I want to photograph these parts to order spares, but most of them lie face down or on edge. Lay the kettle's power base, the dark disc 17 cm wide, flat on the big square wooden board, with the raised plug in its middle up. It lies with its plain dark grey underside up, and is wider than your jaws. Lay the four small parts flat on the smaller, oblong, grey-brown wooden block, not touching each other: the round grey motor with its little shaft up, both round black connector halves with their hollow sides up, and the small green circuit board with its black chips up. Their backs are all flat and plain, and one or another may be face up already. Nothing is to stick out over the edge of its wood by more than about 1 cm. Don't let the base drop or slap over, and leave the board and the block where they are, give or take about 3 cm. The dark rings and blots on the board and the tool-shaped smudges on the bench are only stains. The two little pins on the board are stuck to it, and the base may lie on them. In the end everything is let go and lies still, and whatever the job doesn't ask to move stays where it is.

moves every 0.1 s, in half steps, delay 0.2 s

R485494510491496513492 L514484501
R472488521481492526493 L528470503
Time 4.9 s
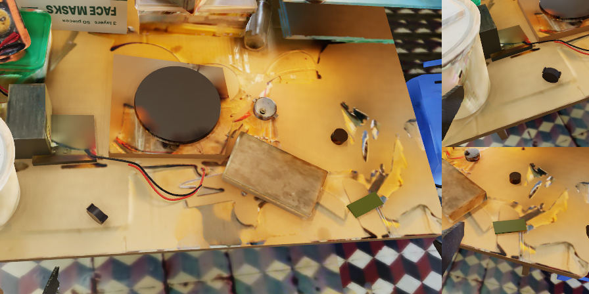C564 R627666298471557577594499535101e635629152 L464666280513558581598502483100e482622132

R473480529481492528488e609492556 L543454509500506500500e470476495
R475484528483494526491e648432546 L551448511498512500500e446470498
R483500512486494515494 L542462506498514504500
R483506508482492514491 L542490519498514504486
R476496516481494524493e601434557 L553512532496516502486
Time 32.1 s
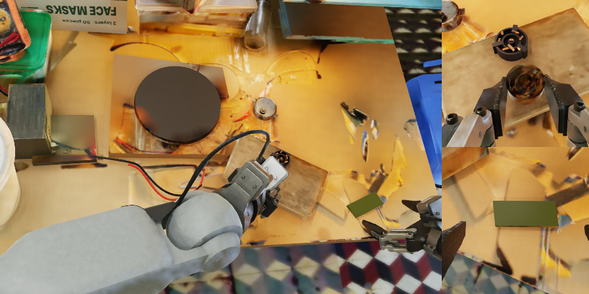C564 R616702315468576557588501548099e691579234 L561701325548571551573499432031e443624251

L501508506
L502504504
Re499494508 Le501496506
Re499494508 L502500504e501494506
L499498506
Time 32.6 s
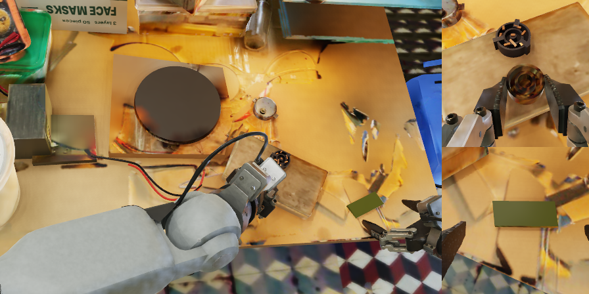C564 R616702315469576557588501547099e691579234 L561703326548571551573499432031e443624251

L502498504
hold
hold
hold
hold
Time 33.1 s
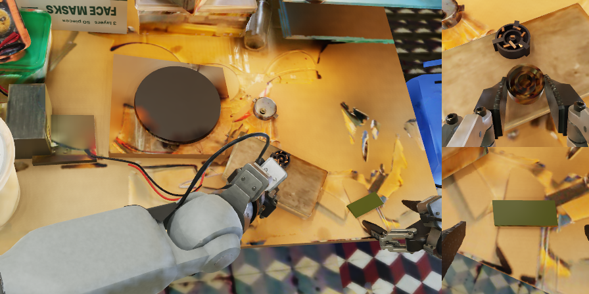C564 R616702315469576557588501548099e690579236 L561703326548571551574500432031e444624252

R495518512498500498500 L500500500500500500515
R487536525 L500498500500500500515
R485542527 L500498500500500500514
R492540521 L500498500500500498505
R494532515 L496482496498500496500
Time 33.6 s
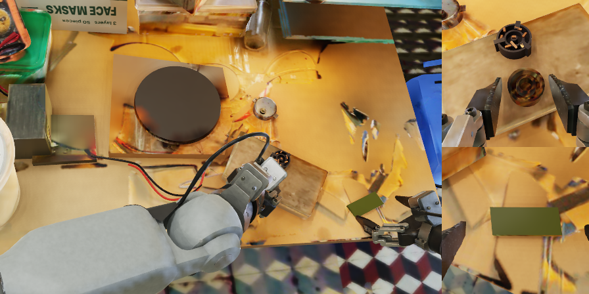C564 R613707319469576557588501547099e688579245 L561702326548571552574500432044e443623252

R495524514e477502548 L493466491495500493500e480474498
R497514506500500500460e484496535 L491458493488496483500e471474487
R502506502500500498460 L494460495485492472500
R504502498500500498460 L492468497481490468500
R502504498498500500460 L494470495479492468500
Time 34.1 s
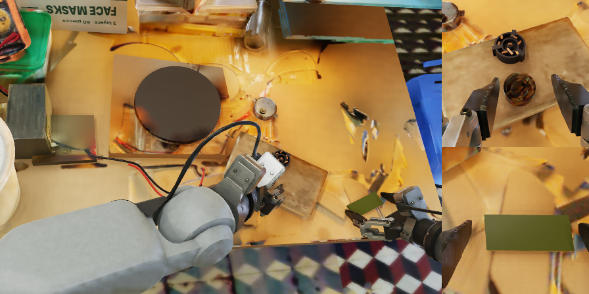C564 R612712322469576557588500547072e683580256 L560696324555569547574485435045e439620250

R500504496498500500460 L490470499479490468500
R502504496498500500460 L488472499481490468500
R500486496498500500460e502486498 L490474497481490468500
R498468498e510478481 L490476497479490470500
R484442500505492511490 L490474499481490470500
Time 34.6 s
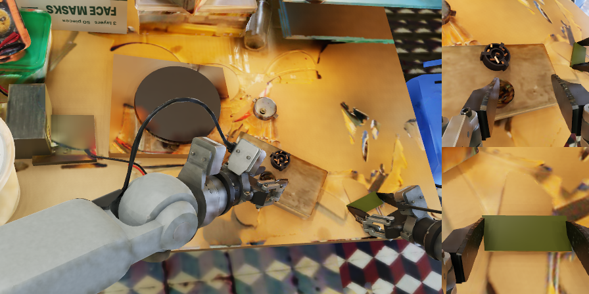C564 R612711322470577556588500547071e684580255 L561689322570559540570455444045e434619243

R472426503510484519490 L490474499481490470500e491512467
R486450503506490515490 L492486499488494483500e495512473
R479450508506490515490 L492488499490494483500
R465438504510484519490 L496480496486492476500
R473442507510488517490 L490486499486492480500
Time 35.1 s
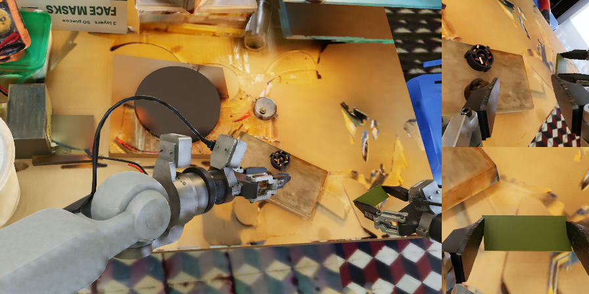C564 R608699321456571555583507556071e688576244 L561682320581546536558431458045e432621237

R471444507508488519490 L492484499486494480500
R461436506510484521490 L494480497484494476500
R471444511510486517490 L492486497488494481500
R469446511508486517490 L492488497488494483505
R463440508510484521490 L494480497484492478505
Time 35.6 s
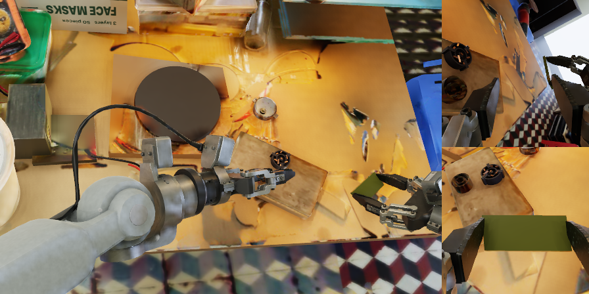C564 R599685321438558553573516567071e690577236 L560677319587535535545416471045e431622233

R469444511510488519490 L494484497486494480500
R467450509508488517490 L494486495486494480500
R459442508510484521490 L496482496484492476500e503516476
R465450506508484517490 L496486496488494481500e502516478
R467454507508486515490 L496486496488494481500
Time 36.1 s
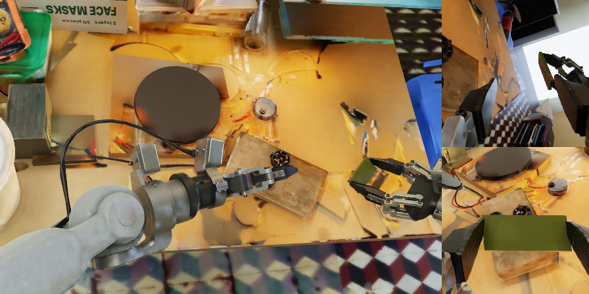C564 R590671323422541548559522577071e690576238 L560672318591522536529405485050e431624230

R459444506510484521490 L498478498484494476500
R463452504508486517490 L500484496486494478500
R467456507508486515490 L500484496488494479500
R459444506508484521490 L502480496484494476500
R463452506508484517490 L500482496486494480500
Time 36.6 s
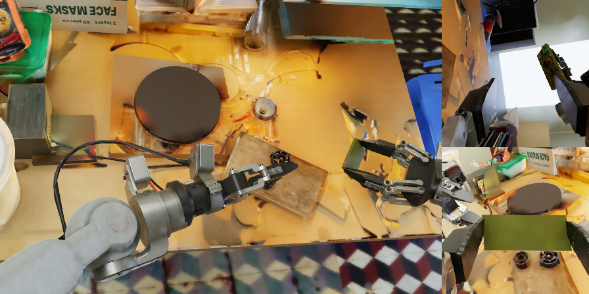C564 R581659324412526539546525585071e687576247 L560667317592509539511401497050e432627226

R467454507508484517490e489514527 L500482496488494479500
R465444506510484521490e487520527 L502476496487494474500
R469448509508488517490 L504482496486496480500
R483476504505494509490 L504480498484494478500
R496492504 L504472496481492470500e515526475
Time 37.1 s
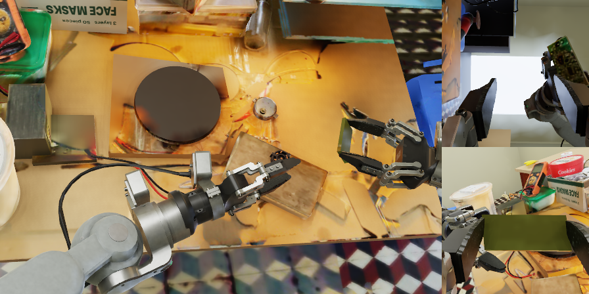C564 R571646325404509528529525592071e684577254 L561663316590497543492401510050e433630223

L509470493479492466505e519532472
Re505510488 L509470495479492468505
Re505512488 L510470499481492468500
R502496500 L512468499481492466500
L514472501479492466500
